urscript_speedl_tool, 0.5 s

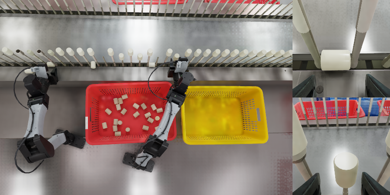R 215 898 362, -5 28 96, 100 2 4, 47. L -502 1010 332, -2 49 87, 100 -1 2, 56. Camera 1081, 6 98 17, 100 -6 0

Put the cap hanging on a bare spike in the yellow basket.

speedl(in_tool([-0.002, -0.001, 0.023, 0.00, 0.00, 0.00]), a=5) # right
rq_move(137) # right
speedl(in_tool([-0.005, -0.006, 0.026, 0.00, -0.01, 0.00]), a=5) # left
rq_move(110) # left
